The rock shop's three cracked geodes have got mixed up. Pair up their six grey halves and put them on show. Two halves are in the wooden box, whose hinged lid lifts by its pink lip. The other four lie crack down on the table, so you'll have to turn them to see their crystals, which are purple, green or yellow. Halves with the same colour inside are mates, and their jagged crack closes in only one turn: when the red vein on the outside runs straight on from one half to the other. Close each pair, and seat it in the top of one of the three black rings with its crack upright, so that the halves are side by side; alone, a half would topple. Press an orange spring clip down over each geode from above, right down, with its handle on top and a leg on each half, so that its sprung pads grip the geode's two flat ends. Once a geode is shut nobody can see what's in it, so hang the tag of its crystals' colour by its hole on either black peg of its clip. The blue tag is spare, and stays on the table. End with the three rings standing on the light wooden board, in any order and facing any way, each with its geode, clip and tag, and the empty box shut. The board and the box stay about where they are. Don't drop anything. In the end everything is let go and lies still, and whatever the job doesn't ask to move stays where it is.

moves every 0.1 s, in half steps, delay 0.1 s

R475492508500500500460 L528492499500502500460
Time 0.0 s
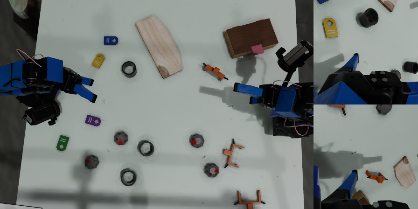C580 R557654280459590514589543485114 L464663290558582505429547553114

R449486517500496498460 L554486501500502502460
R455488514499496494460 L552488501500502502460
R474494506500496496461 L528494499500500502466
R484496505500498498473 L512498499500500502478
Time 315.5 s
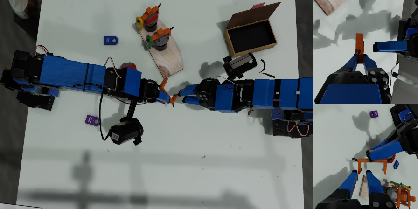C580 R519651282429570511553563444017 L510652279569572491428569508011

R506498495
R503504494
R504504496
R504502496
R504504496
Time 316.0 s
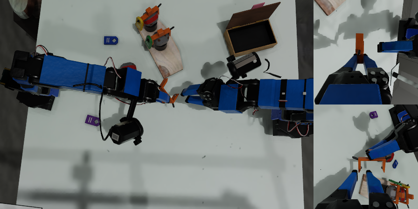C580 R520650282429570511553563444017 L510652279569572491428569508011

R502502496
hold
hold
hold
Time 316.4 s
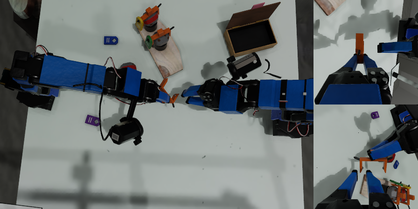C580 R520650281430570511554563444017 L510652279569572491428569508011

R509496529504510498516 L490490501
R513494559508520495516 L480480504
R515490575510524497510 L474476504
R511492553506518497500 L482488502
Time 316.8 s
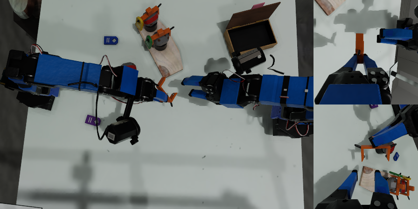C580 R523650288434573517552562441031 L508649279569571491429570508011

R515492551506518497500 L487498511500496500490
R524496564507520493500 L486502519500494496490
R531498572507524491500 L486502521499492494490
R518496549504516496500 L492500519499492494490
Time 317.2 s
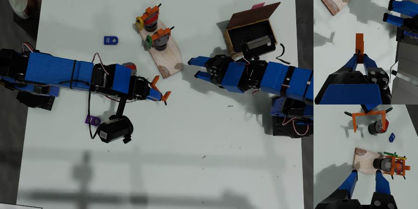C580 R527650300440574529547562437032 L505648280570571492429570507011

R524496546503516494500 L495500511484480499490
R537496557505520491500 L499500506468468503490
R544496564505524491500 L501498506464466501490
R528496544504516496500 L500498504476478500490
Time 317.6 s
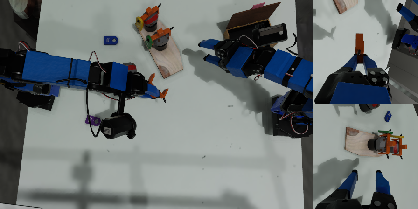C580 R534649310448576539542562434032 L504649282571570492430569484011

R532496541503516494500 L498498502478478502490
R547496550503520490500 L498500502468468503490
R553496555503522490500 L500498502466466501490
R538498539501516494500 L500500502476478502490
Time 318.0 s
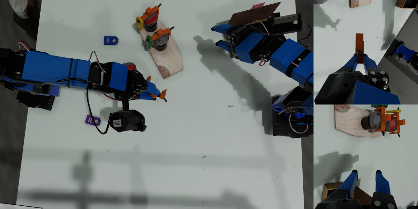C580 R542648319458578546537561430032 L504649282571570492435561455011

R541498534501516494500 L498500502476478502490
R556496539501520492500 L500498502468468503490
R564494542501524492500 L500500502464466503490
R543496530501516494500 L500496502476478500490
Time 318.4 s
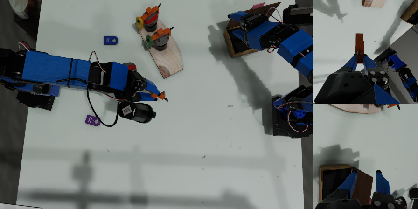C580 R552648326469580552531560426032 L504649283572569491446546429011

R547498526499516492500 L500498500478478502490
R563498528497520490500 L500500500468470503490
R569496532499522490500 L500498500464466503490
R546496522499514494500 L500498498476478504490
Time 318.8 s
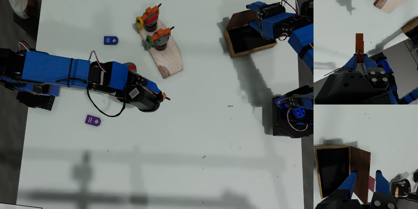C580 R563647332480582554525558422032 L504648283573568490463527411011

R525498512500508498500 L500498500468470503490
R515500509 L500500500448450507490
R509500505 L482502522468462497490
R504500504 L462504546493478485490
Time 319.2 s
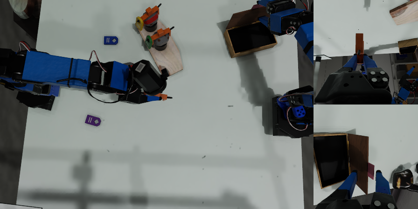C580 R568647334485582555522557421032 L503648283574567490487499401011

R502500504 L457506554499478484490
R502500504 L455510552499478488490
R502500504 L456510548499478488490
R502498504 L461512540499480490490
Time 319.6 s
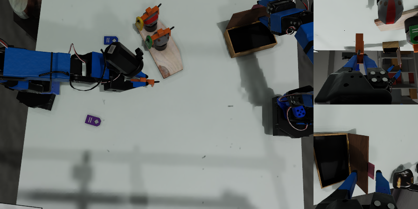C580 R568647334485582555522557421032 L495650292581559500502497400011

R502498504 L478508524499488494490
L482506520499490494490
L480504524501488492490
L480506522499488494490
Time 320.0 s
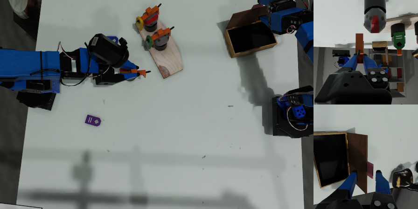C580 R568646334485582555522557421032 L490651298584554508511497401011

L484504518500490496490
L487502515502492496490
L487502515502492496490
L487502513500492496490
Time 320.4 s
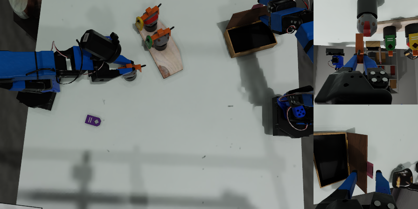C580 R568646334485582555522557421032 L487652301585552513517496401011

L489504513500492496490
L489504513502492496490
L493500509
L496500504
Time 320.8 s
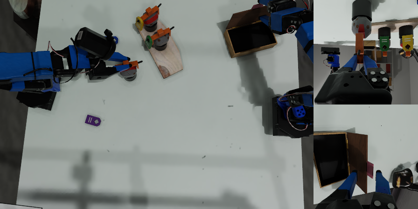C580 R568646334485582555522557421032 L485652303585550516521496402011

L498500504
L498500504
L498500504
L498500504
hold
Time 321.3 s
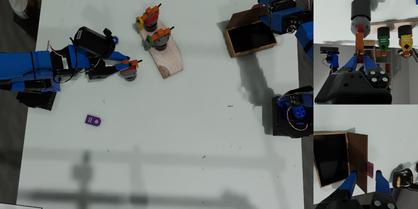C580 R568646334485582555522557421032 L485652303585549517521496402011

hold
L498514500502500502490
L496526500
L496524500
L496522500501502506490
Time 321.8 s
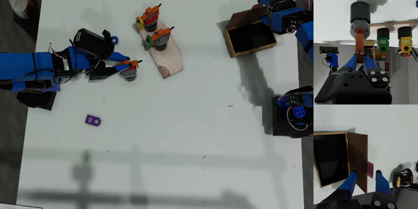C580 R568646334485582555522557421032 L485654303586548517522496402011

L496520500501502506490
L496516498
L498516498
L498520500
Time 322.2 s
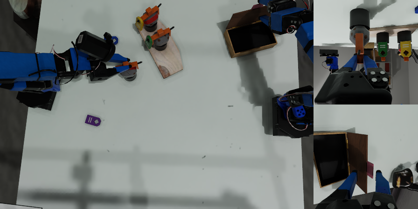C580 R568646334485582555522557421032 L485656303586548518522497402011

L494524499499500506490
L492526497499500508490
L494522499499500508490
L496514498
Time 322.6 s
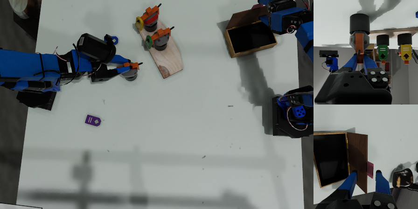C580 R568646334485582555522557421032 L485659303586548518522497402011

L496510498
L496510498
L496510498
L496510498
L496508498
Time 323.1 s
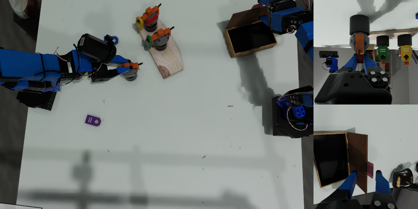C580 R568646334485582555522557421032 L485659303586548518522497402011

L496506500
L496506500
L498506498
L498504498
L498504500
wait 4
L498502500500500500519
L498502500500500500519
L500500500500500500515
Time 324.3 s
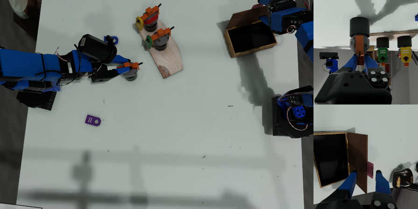C580 R568646334485582555522557421032 L484661303585550517522497402020

L506488501501500494500
L506488501501500494500
L506490501
L504494500
L502496500
L502496500
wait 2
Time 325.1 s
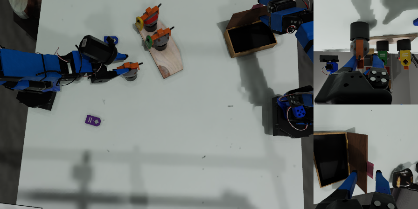C580 R568646334485582555522557421032 L484662303584552517522497402029

hold
L505498491500504496520
L509498483497508494520
L506500481498508496513
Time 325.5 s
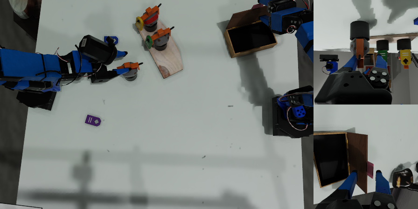C580 R568646334485582555522557421032 L484661303585550517521497402041

L504504482498508500500
L505506486498506500500
L503506488
L505520491499502494500
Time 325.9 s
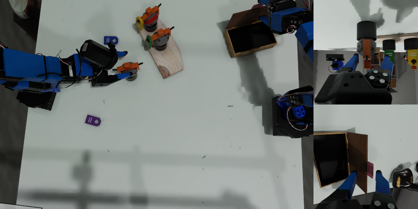C580 R568646334485582555522557421032 L485662300586550512516497401049

L506536495499502488500
L500526498
L500520498500500498500
L502522498499500494500
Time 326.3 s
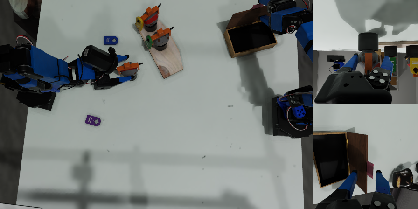C580 R568646334485582555522557421032 L486667299588546512515496401049

L500524496
L500518498500500496500
L502510498
L502510498
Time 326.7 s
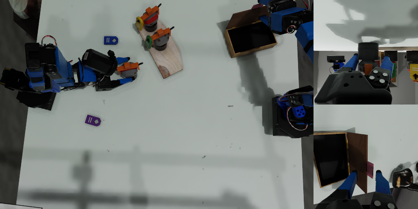C580 R568646334485582555522557421032 L486671299589544512515496401049

L502510498500500496500
L502512498500500496500
L502512498500500496500
L502508498
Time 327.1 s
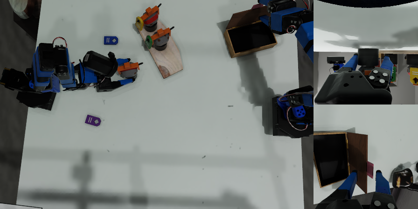C580 R568646334485582555522557421032 L486674299590542512515496401049

L502504498
hold
hold
hold
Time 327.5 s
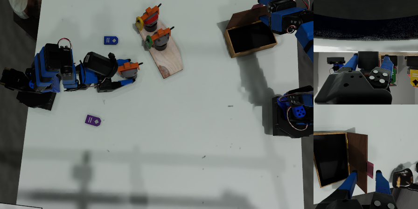C580 R568646334485582555522557421032 L486675299590542512515496401049

L500498504500498498485
L499500510500494498485
L497500508500496498490
L498500504
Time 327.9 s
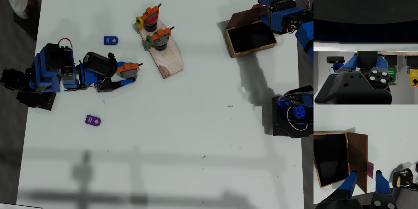C580 R568646334485582555522557421032 L486675299590541512515496401038

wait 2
L500500504500498500506
hold
R493514511 L498500502498498500490
R486530523502498502500
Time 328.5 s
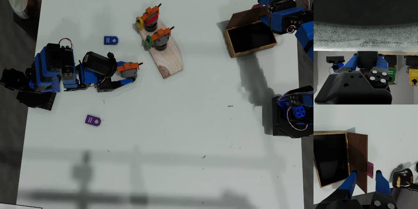C580 R568647334485582555522557421032 L486675300590541513516496401038

R489528517 L502472502500500498490
R494518505 L504444502502500496490
R502510480 L522458504
R508506459 L537490509
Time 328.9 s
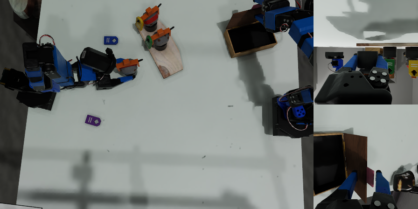C580 R568651337485582556521558421032 L487669300591540513516496401037

R510506453 L555498513500500500490
R510508453498498500500 L570494516
R507506465 L551492511
R506504477502500500500 L553490511501500494490
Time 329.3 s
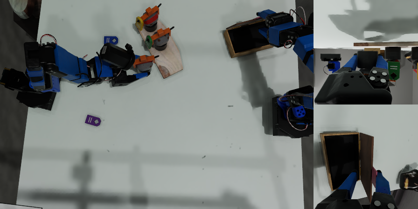C580 R570653329485582555522557421032 L497669303590542514518496402037

R508506479502502502500 L566496514
R509506483 L553490511
R504512482 L545488510
R506522477 L551492511504500498490
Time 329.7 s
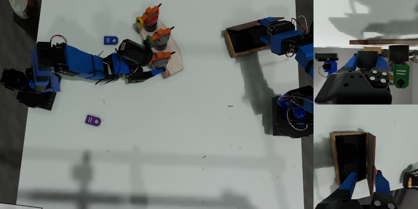C580 R571654325485582555522557421032 L507670305590542515518496402037

R506530475 L539492507
R506534477498500500500 L520494504
R504532482 L510502501
R505532484 L510502501
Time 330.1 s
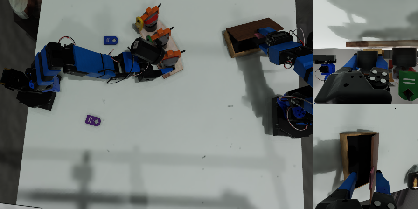C580 R572659321485581557521559422032 L513671306590542515518496402037

R505522486 L506500499
R503520490 L506496499
R501522492 L504500500
R503522490 L504500500
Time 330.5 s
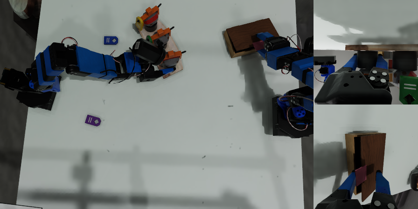C580 R572664320485581557521559422032 L513672307590541515518496402037

R503516490 L504496500
R501514494 L504496500
R502516498 L504494500
R500518498500500500500 L504494500
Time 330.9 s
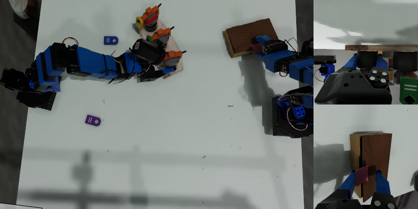C580 R573667319485581556521558422032 L514672307590540515518496402037

R500516500 L502496498
R500510498
R500504496
hold
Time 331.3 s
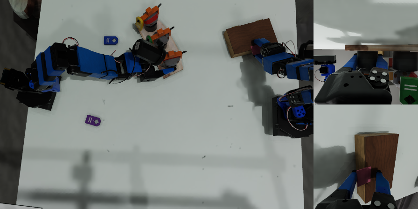C580 R573669318485582556521558421032 L514672307590540515518496402037

hold
hold
R506498477 L500500500500500500514
R512492457 L500500500500500500509
R506478477 L501500492500502500505
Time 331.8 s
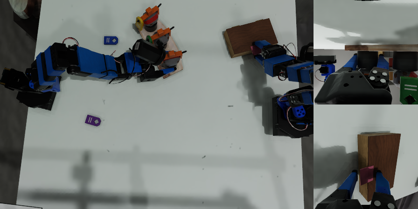C580 R573669316485582556521558421032 L514672307590540515518496402043

R499466506502500502500 L505500486500504500500
R496456518506500501500 L501502490
R494456519506500501500 L499500492
R495462516506500501500 L498504496
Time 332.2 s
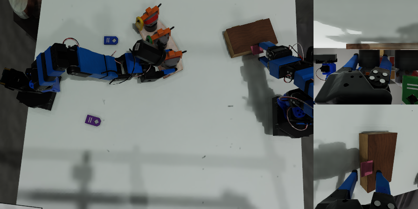C580 R574664314486583554522556420032 L514672306591539514517496402046

R497470512 L500504496
R497476508 L500502496
R499480508 L498502496
R499486506 L498504496
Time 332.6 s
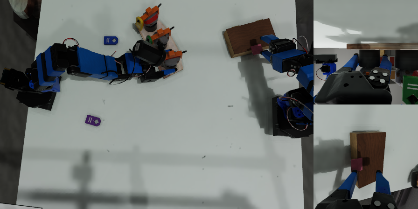C580 R573659316485582555521557421032 L514672306591539514517496402046

R498486504
R499484506
R499482508
R498484504
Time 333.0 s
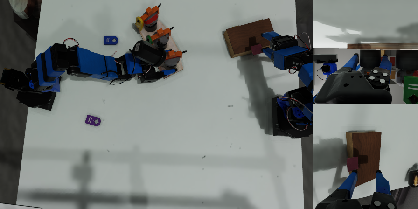C580 R573656317485582555521557421032 L514672306591539514517496401046

R498490502
R498494502
R500496502
R500496502
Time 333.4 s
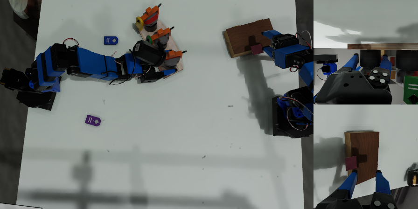C580 R573655317485582555521557421032 L514672306591539514517496401046

R500496502
R500496502
hold
hold
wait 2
